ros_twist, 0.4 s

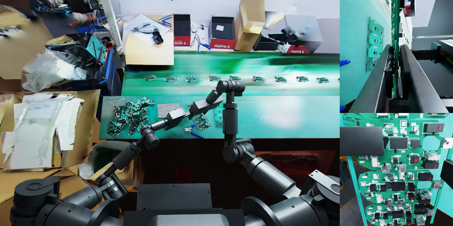R 524 -131 141, -4 27 -96, 44 -86 -26, 96. L 539 -98 143, 44 -86 -24, 3 -25 97, 6. Camera 16 39 1266, 42 -1 -91, -2 -100 0

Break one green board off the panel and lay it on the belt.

right_twist: {linear: {x: 0.002, y: -0.019, z: 0.065}, angular: {x: 0.09, y: 0.01, z: -0.13}}
right_gripper: {position: 0.096}
left_twist: {linear: {x: 0.000, y: 0.000, z: 0.000}, angular: {x: 0.00, y: 0.00, z: 0.00}}
left_gripper: {position: 0.000}
